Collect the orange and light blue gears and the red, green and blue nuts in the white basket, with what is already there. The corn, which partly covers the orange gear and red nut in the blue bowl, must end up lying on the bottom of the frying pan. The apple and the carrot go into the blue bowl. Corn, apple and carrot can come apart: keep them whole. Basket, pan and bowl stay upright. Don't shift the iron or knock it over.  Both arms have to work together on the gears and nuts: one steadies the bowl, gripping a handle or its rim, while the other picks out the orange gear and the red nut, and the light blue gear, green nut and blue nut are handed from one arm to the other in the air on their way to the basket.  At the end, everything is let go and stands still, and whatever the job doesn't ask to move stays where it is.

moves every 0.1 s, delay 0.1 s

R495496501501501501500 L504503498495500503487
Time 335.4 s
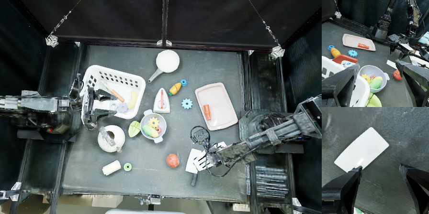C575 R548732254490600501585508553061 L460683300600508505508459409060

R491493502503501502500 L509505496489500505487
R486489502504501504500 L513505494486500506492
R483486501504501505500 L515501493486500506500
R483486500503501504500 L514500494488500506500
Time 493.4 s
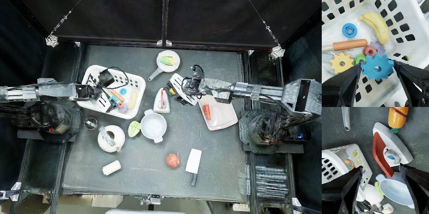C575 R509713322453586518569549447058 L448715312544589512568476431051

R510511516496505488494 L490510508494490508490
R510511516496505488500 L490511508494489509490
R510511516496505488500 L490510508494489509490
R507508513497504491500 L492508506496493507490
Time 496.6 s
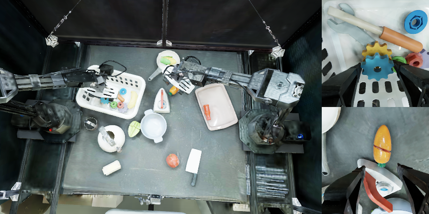C575 R515725332493600505577509437051 L435731320501600500597499475052

R508507502499503497500 L496505499499499502508
R509506502499503497500 L496505499
R508506502499502498500 L496505499
R507506502499502498500 L496504499
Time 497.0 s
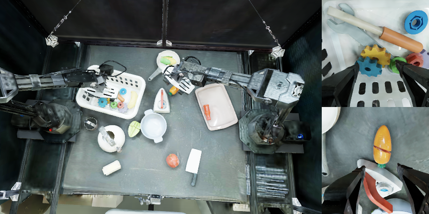C575 R515726332493600505577509437051 L435731320501600500597499475060

R507505502499503498500 L496504499
R508505502499503498500 L496504499
R508505502499502497500 L497504499
R508505502499502497500 L496504499
R507505502499502498500 L497504499
R506504503499503498500 L497504499
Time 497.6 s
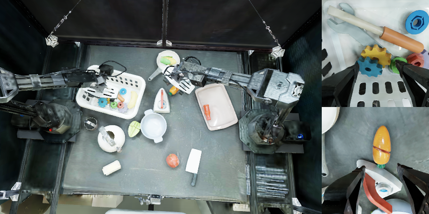C575 R515726332493600505577509437051 L435732320500600500597500475060

R507505502499503498500 L497503500
R507505502499503498500 L498503500
R507505502499502498500 L497503499
R506504503499502498500 L498503499
R507504502499503498500 L497503499
R507505502499503498500 L498502499
R506504503499503498500 L498503499
R507505502499502498500 L498503499
R507505503499502498500 L497503499
R507505502499503498500 L498503499
R507505502499503498500 L498503499
R507505502499503498500 L498503499
R507504502499502498500 L498502500
R507505502499502498500 L497503499
R507505502499503498500 L498502499
R507505502499503498500 L498502500
R507505502499503498500 L498502499
R507504503499502498500 L498502500
R507505502499502498500 L498502500
R507509503499502498500 L498502500
R507512503499502498500 L498502500
R508515503499502498500 L498502499
R509515503499502498500 L498502499
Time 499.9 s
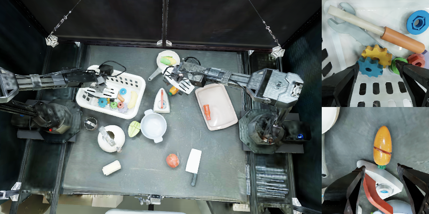C575 R515727332493600505577509437051 L435732320500600500597500476060

R508514503499502498500 L498502500
R508513503499502497500 L498502499
R508513503499502497500 L498502499
R509512503499502498500 L498502499
